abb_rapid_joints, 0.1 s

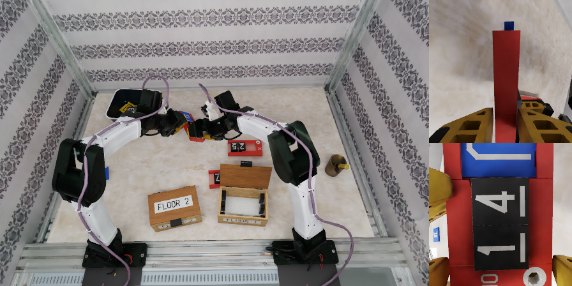R joints 29 122 90 -22 -40 24, 403 41 101, 9 78 -62, 37 -60 -71, 75. L joints -18 105 75 -19 23 -52, 438 96 130, 46 -55 -70, 25 -68 69, 16. Camera -167 -41 893, 56 2 -83, -1 -100 -3
T_ROB_R: MoveAbsJ [29.3,122.0,90.4,-21.6,-39.9,24.3], vmax, fine, tool0;
T_ROB_R: g_MoveTo 75.5;
T_ROB_L: MoveAbsJ [-18.5,104.7,75.3,-18.9,23.0,-52.4], vmax, fine, tool0;
T_ROB_L: g_MoveTo 15.8;

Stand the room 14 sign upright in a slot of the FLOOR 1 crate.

T_ROB_R: MoveAbsJ [29.2,122.1,90.9,-22.4,-39.7,24.0], vmax, fine, tool0;
T_ROB_R: g_MoveTo 90.6;
T_ROB_L: MoveAbsJ [-18.5,104.8,75.3,-18.9,22.9,-52.3], vmax, fine, tool0;
T_ROB_L: g_MoveTo 5.3;
